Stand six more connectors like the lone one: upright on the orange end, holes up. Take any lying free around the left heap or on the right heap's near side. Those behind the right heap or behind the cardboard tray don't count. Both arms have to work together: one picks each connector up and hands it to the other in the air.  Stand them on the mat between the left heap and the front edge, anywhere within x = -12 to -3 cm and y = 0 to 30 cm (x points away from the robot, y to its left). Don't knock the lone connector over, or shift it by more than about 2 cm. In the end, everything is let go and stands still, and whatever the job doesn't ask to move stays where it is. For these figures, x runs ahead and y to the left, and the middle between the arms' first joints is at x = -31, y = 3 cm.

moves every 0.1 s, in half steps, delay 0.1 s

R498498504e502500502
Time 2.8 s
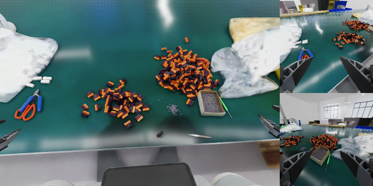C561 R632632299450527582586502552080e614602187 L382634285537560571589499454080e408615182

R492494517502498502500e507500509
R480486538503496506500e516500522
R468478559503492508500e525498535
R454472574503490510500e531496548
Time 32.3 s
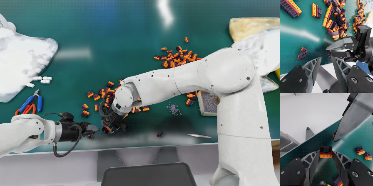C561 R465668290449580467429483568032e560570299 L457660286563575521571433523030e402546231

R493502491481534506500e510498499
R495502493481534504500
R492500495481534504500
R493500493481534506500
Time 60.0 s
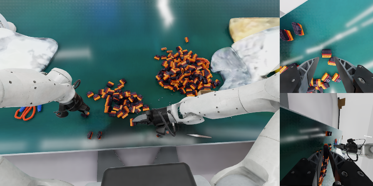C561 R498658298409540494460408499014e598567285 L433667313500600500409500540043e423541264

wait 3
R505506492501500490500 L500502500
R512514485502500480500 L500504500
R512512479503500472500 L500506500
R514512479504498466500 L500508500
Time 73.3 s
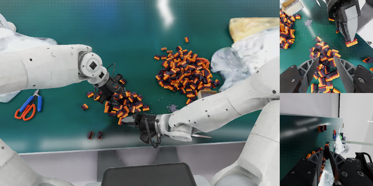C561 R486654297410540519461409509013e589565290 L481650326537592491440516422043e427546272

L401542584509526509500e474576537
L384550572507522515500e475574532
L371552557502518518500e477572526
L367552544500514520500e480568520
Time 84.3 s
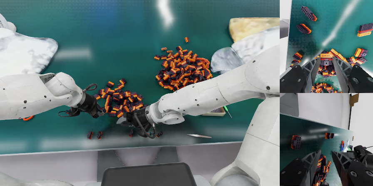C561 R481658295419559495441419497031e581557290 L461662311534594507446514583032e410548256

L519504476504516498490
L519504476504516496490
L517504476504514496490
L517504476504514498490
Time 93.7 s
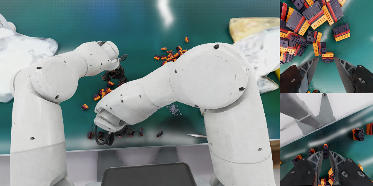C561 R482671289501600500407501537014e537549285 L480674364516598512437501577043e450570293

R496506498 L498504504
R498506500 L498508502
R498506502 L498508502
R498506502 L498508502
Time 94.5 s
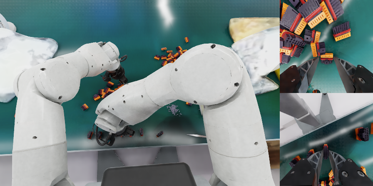C561 R482673289500600500407500538014e538553288 L481676365516598512437501577043e450571293

R496502498
L496500502
hold
hold
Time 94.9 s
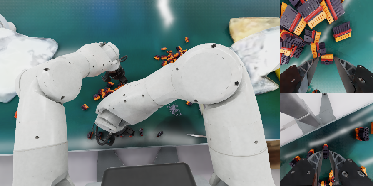C561 R482673289500600500407501538014e538553289 L480676365516598513437500577043e451571293

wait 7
R498500498500498502518 L500500500502502500481
R498500498500498502518 L500500500502502500481
R498496498500500500513 L500496498500500500489
R498490500 L498490498500500500493
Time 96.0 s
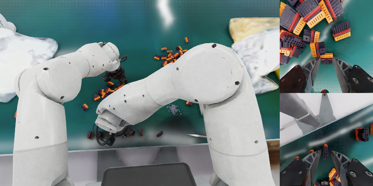C561 R482673288500600499407500537030e539553288 L481676365516598513437500578032e451570293

R498480502 L500480498500500500493
R498474504502500502500 L500474498500500500493
R491474507503492514500e536488504 L502472500500502498490
R487478509503486524500e550490507 L502472500
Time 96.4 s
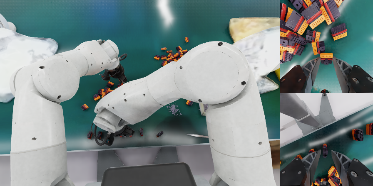C561 R481669289496600500406497535031e542551288 L480671365516598513437500578032e450568292

R487480511503486528500 L500476500505512486490
R487482511505484529500 L502478498508520477490
R487482513505484531500 L499482494509522473490e461492490
R487482511505484531500 L503482494511524473490
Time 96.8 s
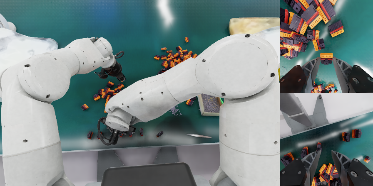C561 R477666290475597501406475523031e551550289 L482666365532594515447504585032e445566291

R487482513505486531500 L495484493511524473490
R487484511505484531500 L497482494509524473490
R487486509503484530500 L499484494509524473490
R489486509503484530500 L500482496511524471490
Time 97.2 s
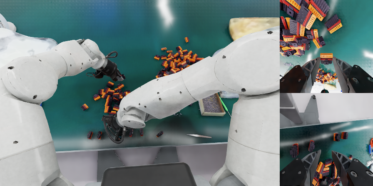C561 R473662292454589501412454510031e561551291 L481662364552584514465506593032e438568289

R487484509503484530500 L499484494511522471490
R487484509503486530500 L499484494511522471490
R487486509503488524500 L500484496508520477490
R489488509502490520500e516510504 L498484498508516481490
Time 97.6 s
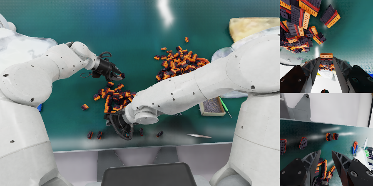C561 R470659294437577497423437499031e567554292 L481659363569572510481505598032e433574289

R493492507501494512500 L502490498505508488490
R499500506
hold
hold
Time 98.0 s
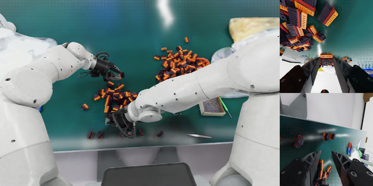C561 R469658295433574495426433497031e569555292 L481657363573568509485503599032e431576289

hold
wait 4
L488502497500500502490e494498497
L457506485499498506490e479488488
L417510465497496512490e457476473
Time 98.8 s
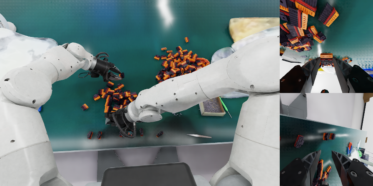C561 R469658295433574495426433496031e569555292 L478658361572569509485503599032e428575287

L383514444494494515490e434466455
L370516420492492515490e420462437
L372518396493492511490e412462420
L392520374493494505490e409468406
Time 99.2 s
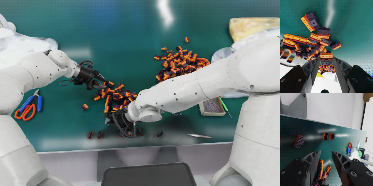C561 R469658295433574495426433496031e569555292 L454662346564576509480506598032e414570276

L424520357494498499490e411480392
L467516352497502492490e418496385
L511510356499506486490e428512384
L548502368504510480490e441526389
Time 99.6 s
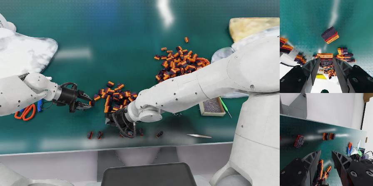C561 R469658295433574495426433496031e569555292 L444667316566575506481509598032e399569255

L574492389510514477490e454536401
L586484408512514477490e465544414
L586478431512512479490e475542431
L569478451512510483490e485536450
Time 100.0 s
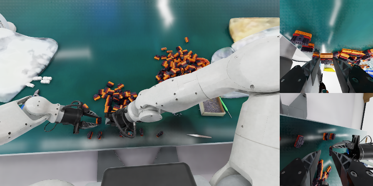C561 R469658295433574495426433496031e569555292 L460665297577563504492503600032e390575238

L543484472509508489490e493522471
L517492490505504494490e497510490
hold
hold
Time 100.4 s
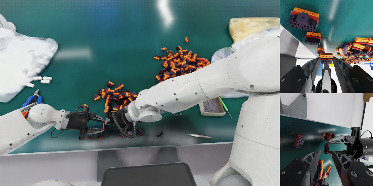C561 R469658295433574495426433496031e569555292 L465663293581559504495500600032e389579233

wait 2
L504494500
L510488499
L514484497
L514484497
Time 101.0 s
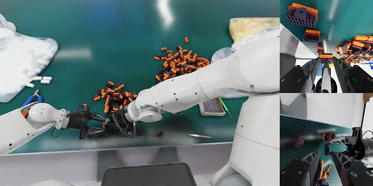C561 R469658295433574495426433496031e569555292 L467661294580559504495499600032e389579233

L514484499
L512484497
L506490499
L504496498
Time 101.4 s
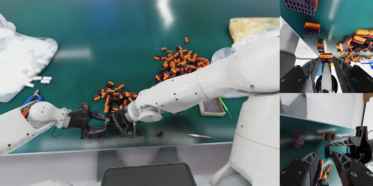C561 R469658295433574495426433496031e569555292 L469658294580559505495499600032e389579232

hold
hold
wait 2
R500498500500500500478
R500498500500500500478
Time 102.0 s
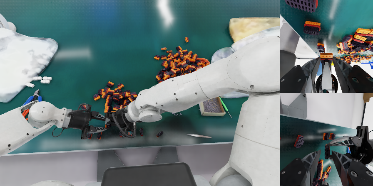C561 R469658295433574495426433496022e569555292 L469658294581559504495499600032e389579232

R500500500500500500487
R504502500500502498495
R504502500500502498495
R502502500500500498495
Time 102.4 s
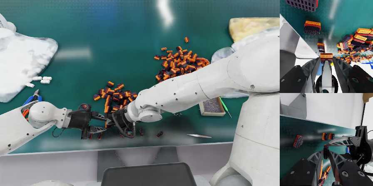C561 R469658295433574495426432497014e569555292 L469658293581559504495500600032e389579232

R502502500500500498504
hold
L498500500500500502514
L498500500500500502512
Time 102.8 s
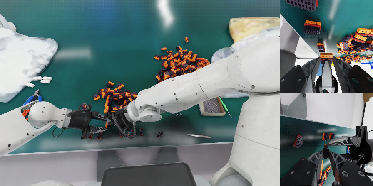C561 R469658295433574496426433497014e569555292 L469658294580559504495500600035e389579231

L492494501500500500508
R494496499 L486490499
R496496500 L481486506
R496496500 L481484508
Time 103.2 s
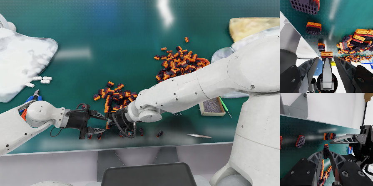C561 R469658295434575496425434497014e568555292 L467657293580560504495500600043e389578230

L481482512
L480482514
L482482516
L484482518
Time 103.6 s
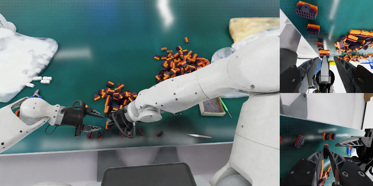C561 R469658295433575496426433497014e568555292 L463653295580559504495500600043e389577229

L486480521
L486484521
L488484519
L488484519
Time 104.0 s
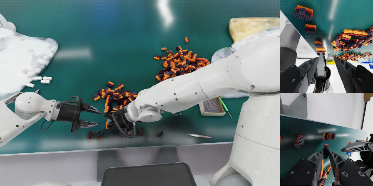C561 R469658295433575496426433497014e568555292 L461650299580559504495500600043e389576231

L488484519
L488484521
L488484521
L486486521
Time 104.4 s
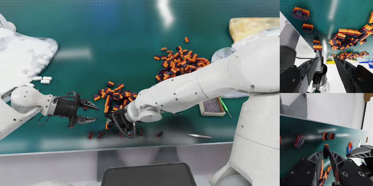C561 R469658295433574496426433497014e568555292 L458646303580559504495500600043e390574233

L486486519
L488484519
L488484519
L488484521
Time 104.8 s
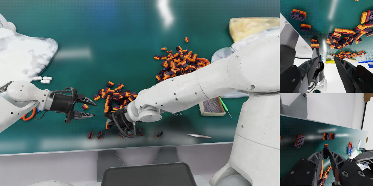C561 R469658295433574496426433497014e568555292 L456643307580559504495500600043e391571236

L486484521
L486484521
L488486519
L488486519
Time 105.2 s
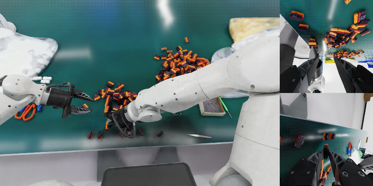C561 R469658295433574496426433497014e568555292 L453640311580559504495500600043e392569239

L493492511
L498496504
hold
hold
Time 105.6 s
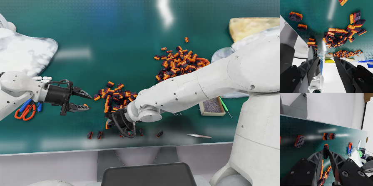C561 R469658295433574496426433497014e568555292 L452639312580559504495499600043e392569240

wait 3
R500506496498506496500
R501510490495514489500
R502512484492520481500
R500512484492524477500
R500512484492524477500
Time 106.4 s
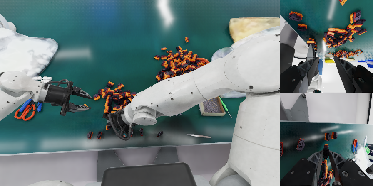C561 R469660294442581501419442512014e564554292 L452639312580559504495500600043e392569240

R502514482490524477500
R501514486492524477500
R499512488492524477500
R499512486492524477500
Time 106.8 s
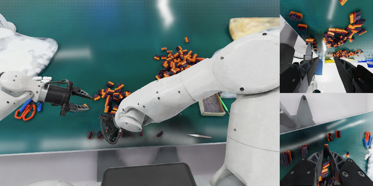C561 R470662291457590505415458531014e557553292 L452639312580559504495500600043e392569240

R497514486492526477500
R499516486490526477500
R499516486490524477500
R499516488490524477500e446504492
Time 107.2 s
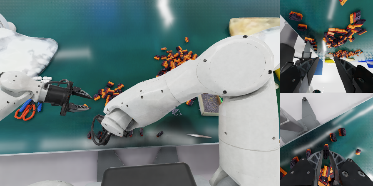C561 R470665289473596506417474550014e548554291 L452639312580559504495500600043e392569240

R499516488490526477500e445506492
R501516494493526475500
R499518494493524475500
R499520494492522479500
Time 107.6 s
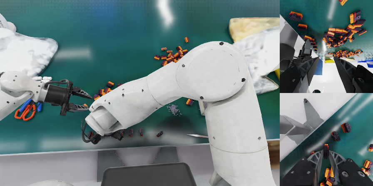C561 R470667288491600503425491566014e538555290 L452639312580559504495500600043e392569240

R499520494492522481500
R500512498495512487500
R500512498
R504512500e503518510
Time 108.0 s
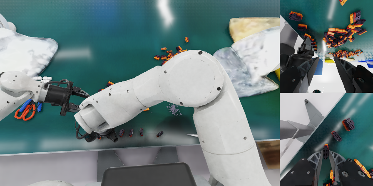C561 R469670287499600500431500573014e533559289 L452639312580559504495500600043e392569240

R504510500e507518511
R502508496
R502510500
R502510502
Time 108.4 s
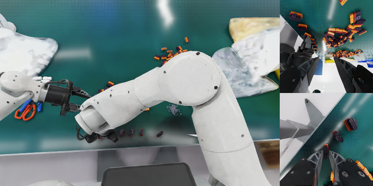C561 R470671287499600500431500573014e533561290 L452639312580559504495500600043e392569240

R502512502
R502508500
R504506500
R504502500
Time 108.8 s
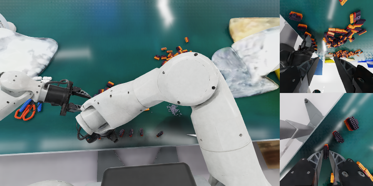C561 R469673287499600500431500573014e532562291 L452639312580559504495500600043e392569240

R504502500
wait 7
R500500500500502500518
R500500500500502500518
R498496500498500500512
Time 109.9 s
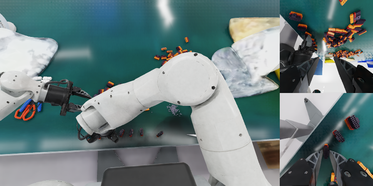C561 R470673287500600500432500573030e533561291 L452639312580559504495500600043e392569240

R498494500
R498470502
R498446502
R498430504
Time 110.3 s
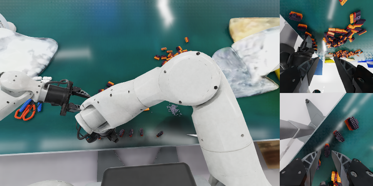C561 R470668287500600498431501573031e534559290 L452639312580559504495500600043e392569240

R497426508
R497440506
R497454506
R500476502
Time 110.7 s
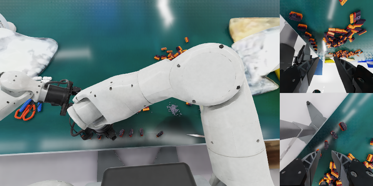C561 R470657287500600499431501573031e536552287 L452639312580559504495500600043e392569240

R500490502
hold
hold
hold
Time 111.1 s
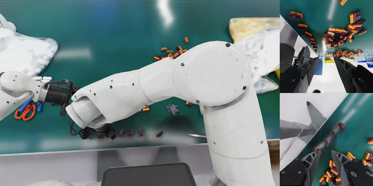C561 R470656287500600499431501573031e537551287 L452639312580559504495500600043e392569240

hold
hold
hold
hold
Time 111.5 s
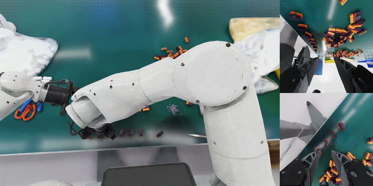C561 R470655287500600499432501573031e537551287 L452639312580559504495500600043e392569240

hold
hold
hold
hold
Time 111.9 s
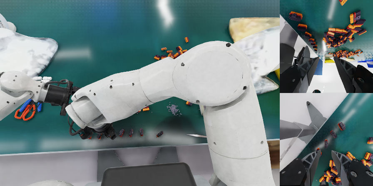C561 R470655287500600499432501573031e537551287 L452639312580559504495500600043e392569240

hold
hold
hold
hold
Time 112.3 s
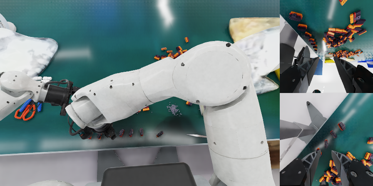C561 R470655287500600499432501573031e537551287 L452639312580559504495500600043e392569240

done
